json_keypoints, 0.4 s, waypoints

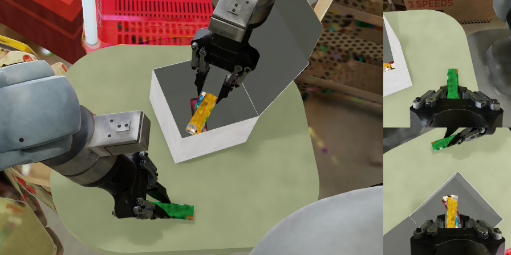R 377 58 592, -8 5 -100, 44 90 1, 28. L 218 128 530, -8 -53 -85, -99 13 1, 21. Camera 0 199 1207, 46 -16 -88, -8 -99 14
{"right": {"points": [386.9, 52.3, 711.5, 366.1, 36.6, 591.9, 387.3, 80.0, 592.3]}, "left": {"points": [227.6, 190.9, 631.3, 198.1, 130.5, 529.8, 238.5, 125.2, 529.3]}}

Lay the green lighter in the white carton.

{"right": {"points": [310.9, -9.3, 762.5, 321.5, -6.8, 642.5, 324.6, 13.7, 645.0]}, "left": {"points": [282.3, 169.8, 716.1, 257.9, 108.5, 614.5, 290.7, 104.1, 614.6]}}
